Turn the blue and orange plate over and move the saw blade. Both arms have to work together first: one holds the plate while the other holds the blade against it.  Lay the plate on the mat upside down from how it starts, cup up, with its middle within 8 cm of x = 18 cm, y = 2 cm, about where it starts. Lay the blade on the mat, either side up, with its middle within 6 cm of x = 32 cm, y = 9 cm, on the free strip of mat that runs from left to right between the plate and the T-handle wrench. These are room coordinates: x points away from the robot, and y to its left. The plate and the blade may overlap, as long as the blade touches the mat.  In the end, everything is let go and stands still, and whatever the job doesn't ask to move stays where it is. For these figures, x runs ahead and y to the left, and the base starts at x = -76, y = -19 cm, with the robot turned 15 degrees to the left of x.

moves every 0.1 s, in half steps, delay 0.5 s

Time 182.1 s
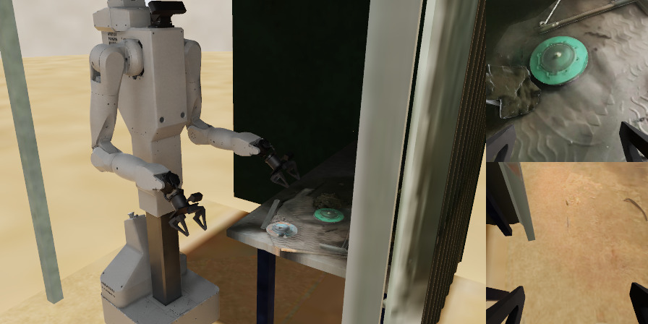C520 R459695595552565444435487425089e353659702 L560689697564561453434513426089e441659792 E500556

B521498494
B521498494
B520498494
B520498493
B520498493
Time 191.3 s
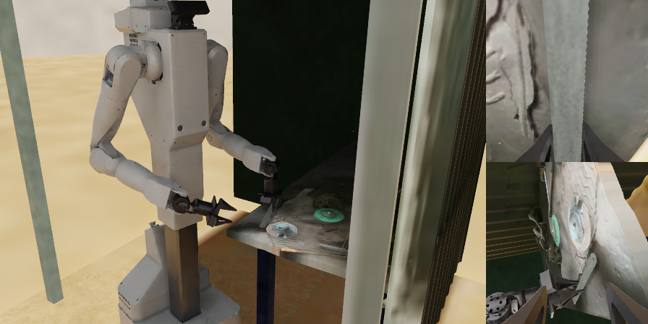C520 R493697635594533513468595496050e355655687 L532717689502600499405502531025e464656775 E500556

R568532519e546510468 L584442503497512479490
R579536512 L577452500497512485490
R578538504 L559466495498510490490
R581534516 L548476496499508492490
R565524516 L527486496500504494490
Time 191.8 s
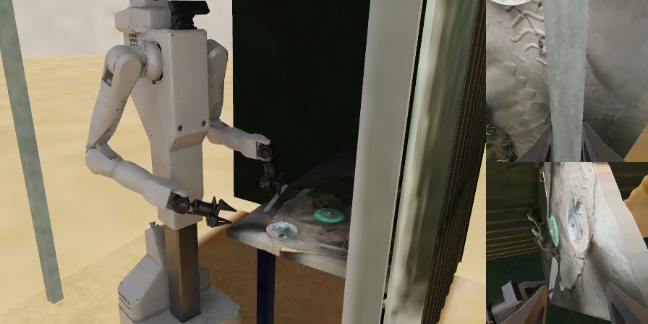C520 R495701636593535514466594494050e355655683 L544700690525596491412526540025e465654781 E500556

R549520507 L510492498
R534514503 L503494497e509494505
R525512498 L501494498e510494506
R513506498 L506494500
R503500497 L504494498
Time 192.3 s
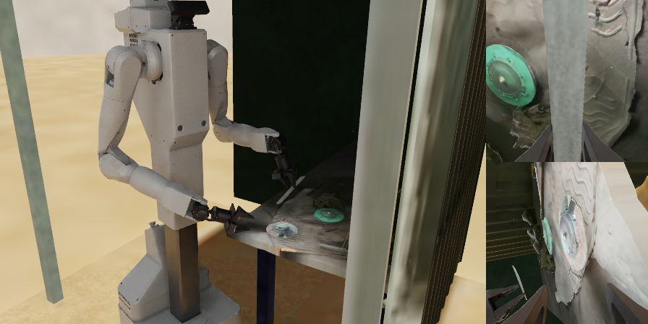C520 R513710641593534515466594495050e369658680 L557693691532594488418534546025e474653783 E500556

L501494498
L501496498
L501496498
L501496498
L500496500
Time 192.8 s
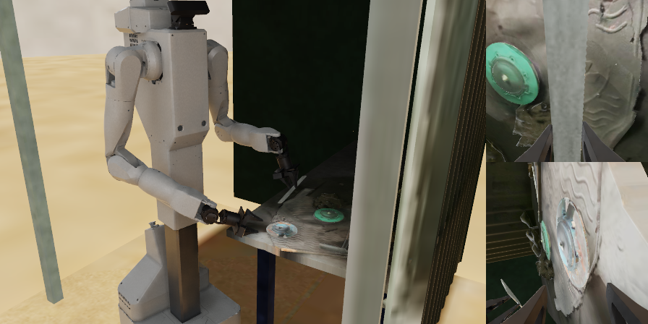C520 R519713641593534514467594495050e376659679 L558693691533594488418534546024e476653784 E500556

L500496500
L500496500
L500496500
hold
hold
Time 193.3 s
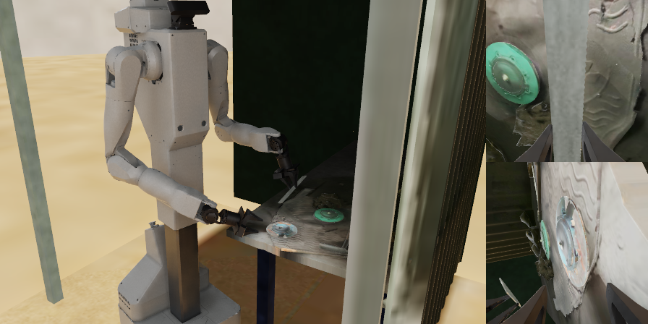C520 R519713641593534514466594494050e376659679 L558693691533594488418535546024e476653784 E500556

hold
R516498500
R531500500
R534502500
R534498503
R528502508
R523504504
R521504503
R523500504
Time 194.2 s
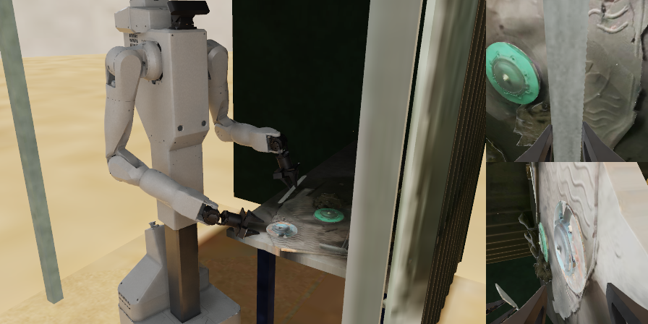C520 R522714640593534513466594494050e378659678 L558693691533594488418535546024e476653784 E500556

R522498505
R522496505
R513496503500498500491
R506494502500498500491
R502492501500500500484
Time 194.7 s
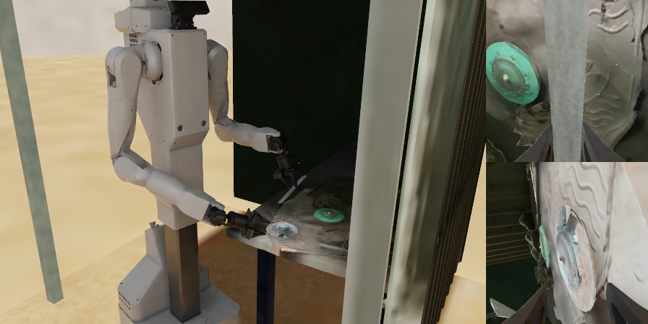C520 R527715641593534514466594495050e384659677 L558693691533594488418535546025e476653784 E500556

R500492503500500500488
R499490502500500500480
R500486503500500500487
R500484503500500500485
R499486502500500500492
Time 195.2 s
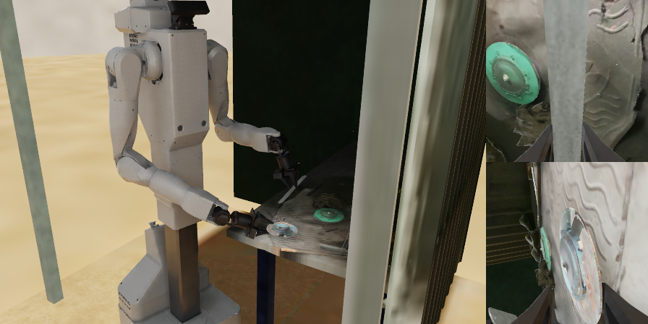C520 R530715642593534514466594494036e386659677 L558692691533594488418535546025e476653784 E500556

R497486503501498498490 Le509494505
R499486504 Le510494506
R499486504 L502496501
R499484504
R499472504502502491497
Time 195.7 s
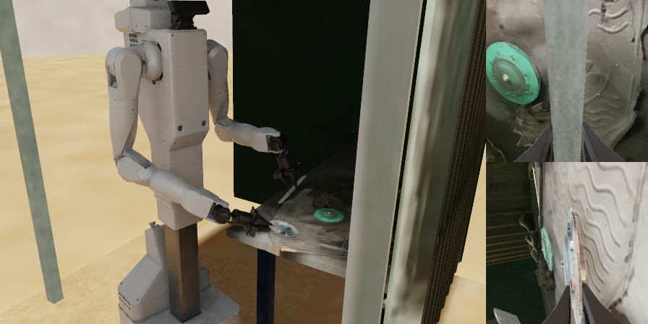C520 R531713641593535513466594493004e386659677 L558692691533594488418535546025e476653784 E500556

R500462506503502484497
R495458515504506477497
R490460521504512474497
R483466530502516473497 L491496482
R479478537504516474497 L483496467
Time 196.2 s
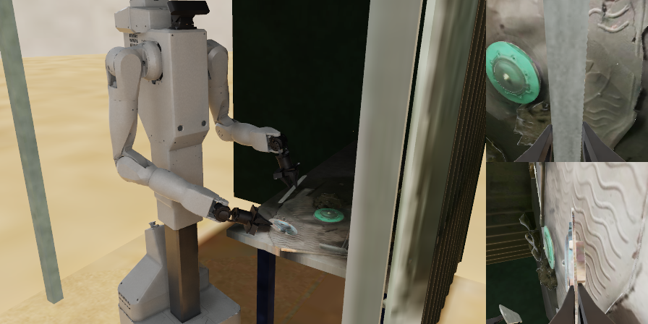C520 R530711642593534514467594493003e385659678 L558692691533594488418535546025e477653785 E500556

R488484529503510484497e482496524 L488496471e507502485
R492486530503510487497 L484496463
R498482512501508490497e487496502 L488498474e503502481
R498482499501506493497e487498484 L499496486e503500487
R494484513501506490497 L485498471
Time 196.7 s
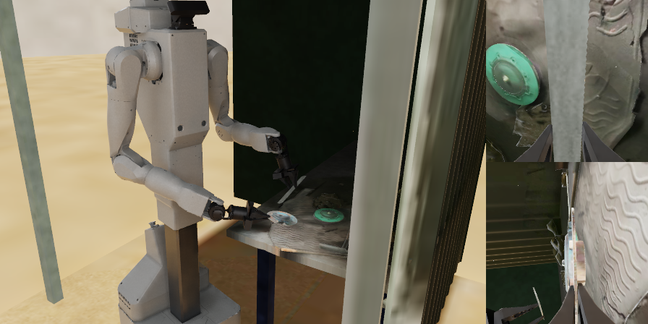C520 R527703645599513504487599497003e380659683 L556692688533593488418535546025e477653784 E500556

R495482503499506489497e488496495 L485500474e498504480
R492488506501508490497 L485498466
R497490510500504494497e490496494 L488498480e497502482
R499488507e490498481 L497498492e498500490
R497486510501504493497 L493502484
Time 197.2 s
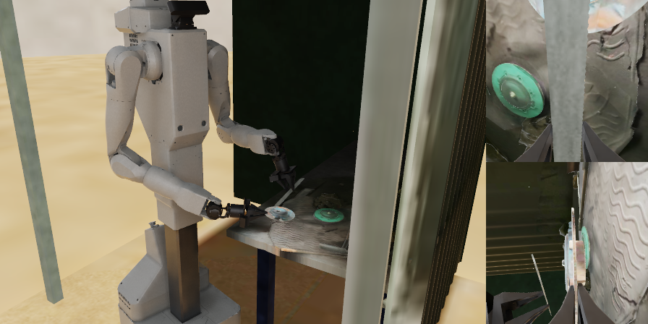C520 R526702651600506499494600499003e376659686 L554692682534593488418535546025e478654780 E500556

R498484499499504492497 L488504477
R498486493500504494497 L488504471
R502492501 L489502482
R502488501 L498500496
R502488501
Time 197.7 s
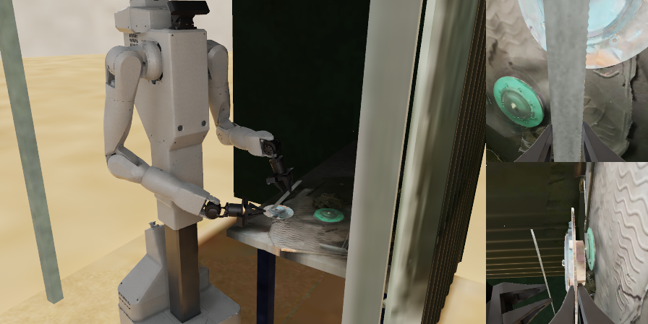C520 R524702654600503495497600500003e374659685 L550693677533593487419535546025e477655776 E500556

R503488503
R502488501
R502490501
R502494501
hold
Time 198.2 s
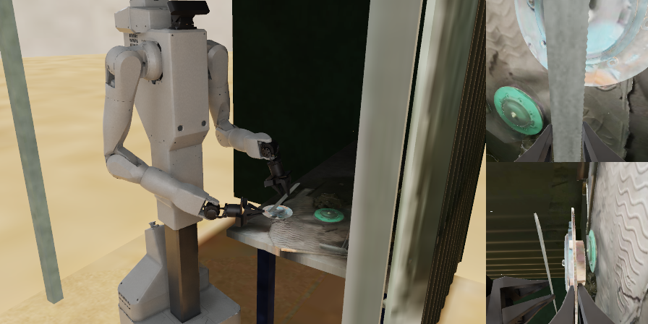C520 R523702652600501493498600499003e373659685 L547694672533594487419535546025e477656773 E500556

hold
L500496500
L500496500
L501496498
hold
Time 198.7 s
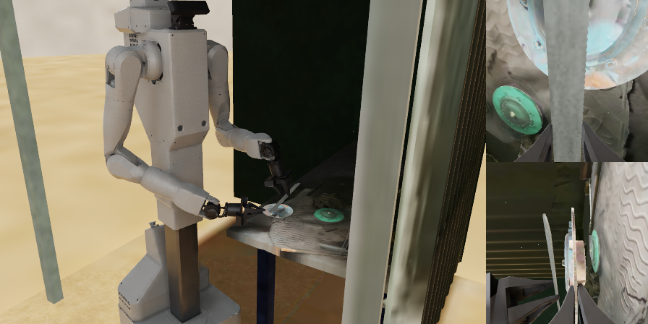C520 R524701652600500493500600499003e373659685 L548694673533594487418535546025e476656773 E500556

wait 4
L498506506
R500496500 L495514512
L495518509
L496518507
R501496498 L500510506
R501494498 L503504508e487498500
R501494498 L508502515e489498504
R501494498 L506504518
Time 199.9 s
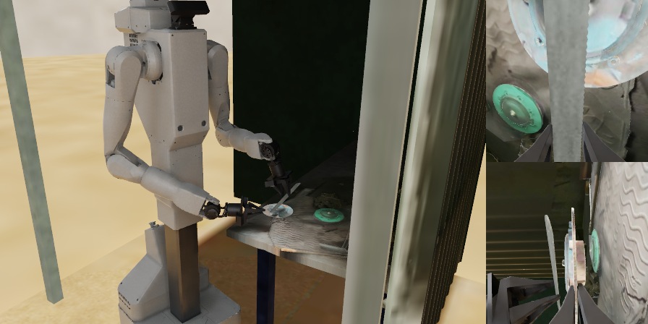C520 R524701653600500493500600499003e373659685 L548696674533593488418535546025e476656773 E500556

R501494498 L507504522
R501494498 L509504526
R501494498 L512502529
R501494498 L514502527
R501494498 L512502523
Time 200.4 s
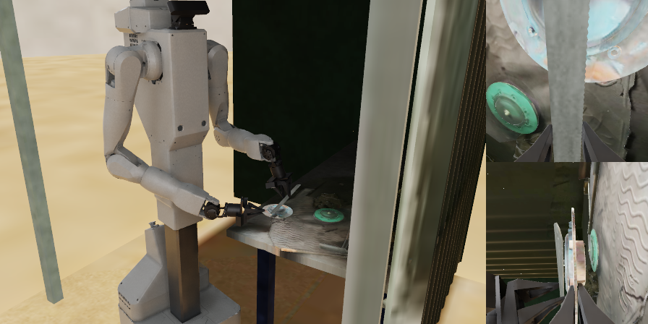C520 R524702653600501493499600500003e373659685 L549697676533594487418535545025e474656775 E500556

R500494500 L510502519
R500494500 L503502508
R501496498 L500502500
R501496498 L493502489
R501494498 L491502482
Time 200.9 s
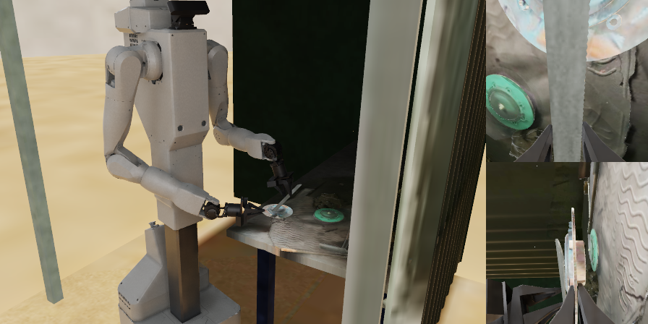C520 R524702653600501493499600500003e373659685 L551698681532594487418534546025e474655778 E500556

R500496500 L491502479
R500494503 L488504477
R502494504 L487504476
R501496508 L484506476
R502496507 L487504481
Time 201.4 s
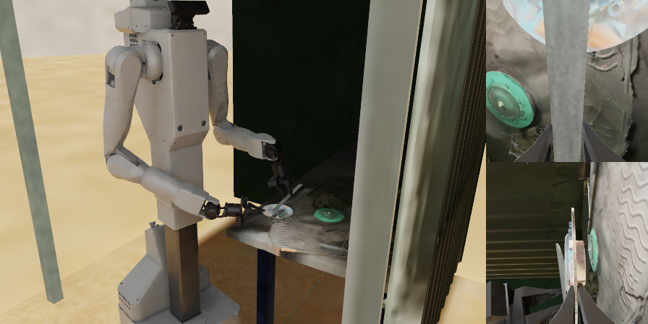C520 R524702652600501492499600499003e373659685 L552698681533594487418535546025e474655778 E500556

R500498506 L489502485
L494502492
L495502496
hold
hold
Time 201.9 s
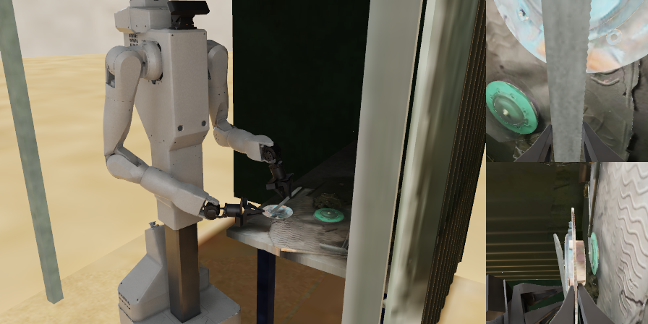C520 R523702652600500492500600499003e373659685 L549699675534593487418536546025e474656774 E500556

L511486493504504501490
L524470487506508500490
L548462459507516501490
L568464445510524501490
R498504496 L575474430512528505490
R497502497 L577480421510528503490
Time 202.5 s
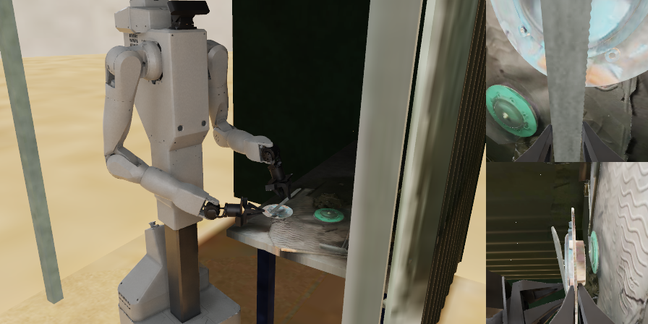C520 R523702652600501492499600499003e373659685 L549699674533594488418534546025e476656771 E500556

R497504497 L565496421511528509490e599476424
R498502496 L559508419512530510490e594472420
R498502499476500503497 L556520422514530512490e584468414
R498500499454500505497 L559524422515528510490e575466403
R498496496435500505497 L549536421515526513490e561464397
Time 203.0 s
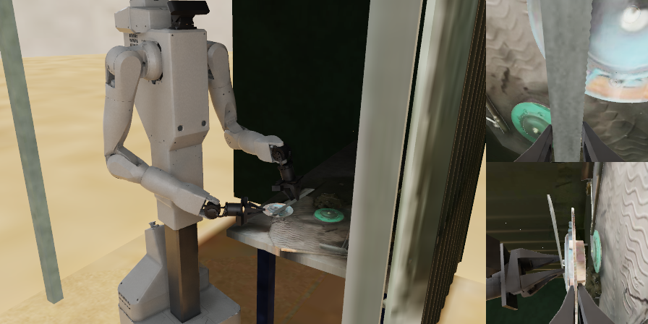C520 R524701652600499492501600500003e373659685 L561695662527596492428526564025e492655760 E500556

R498494487428502504497 L541546422515524513490e551462391
R499494483417502505497 L525548437512518510490e534468408
R500494484411502506497 L507542448509512508490e520474425
R499492486405500506497e496496462 L499536470505506504490
R499494486408502506497e496494468 L501534490
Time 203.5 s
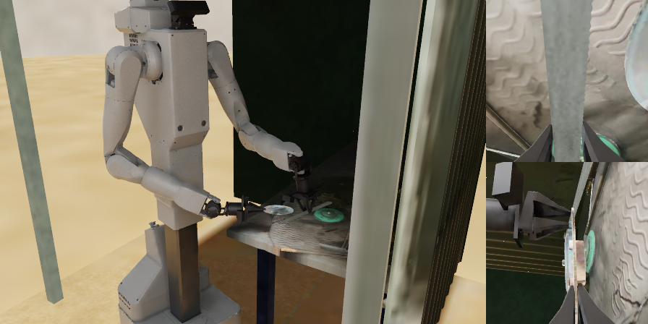C520 R525701655600500494498596472003e372659682 L570703646516599499443510582025e508650742 E500556

R499492489438502502497 L500520500
R502488494439500501497 L500516503
R502490488449502501497 L500508500
R500490487442502500497 L500512497
R499490486452502501497 L501508498
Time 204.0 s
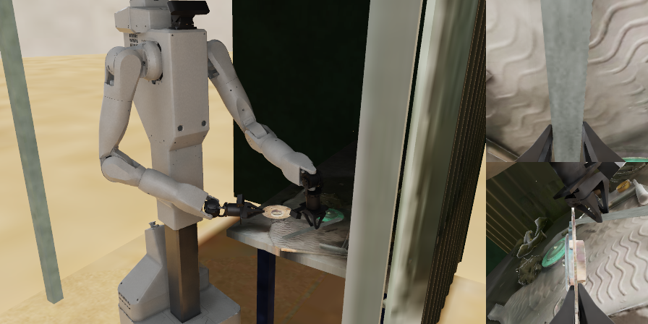C520 R523703653600502493492548413003e370658672 L573715636510599505450501587025e514646727 E500556

R500490487443502502497 L503508497
R499490489452502501497 L501502496
R501490490442500500497 L501504493
R499492489450502500497 L501500493
R505492488434500507497e503494481 L501502496
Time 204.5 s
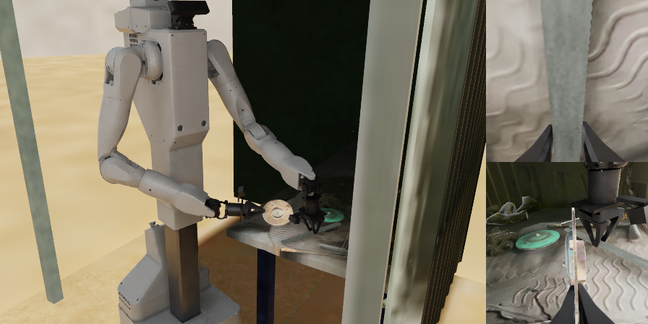C520 R524702654600502494494502400003e370658667 L573720637510599506450500587025e513646726 E500556

R510496488412502514497e504492474 L500502497
R518494489402496519497 L501502496
R523490488402492522497 L500502497
R531488479415490522497
R535488472424490524497
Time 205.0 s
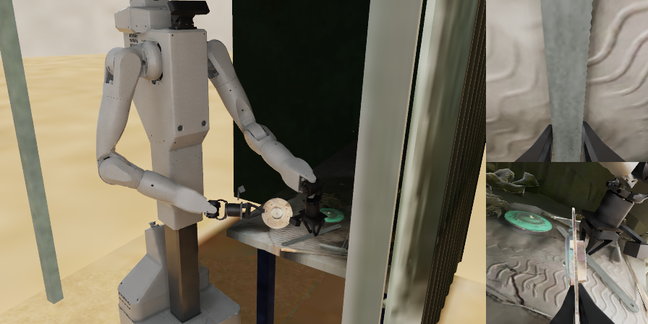C520 R524703654600504495497453412003e370657660 L573722637510599506450500587025e513646725 E500556

R542490475436486529497
R545490478444486529497
R536492483468492512497
R523496485490498497497 L501498496
R509508492500500494497 L500496497
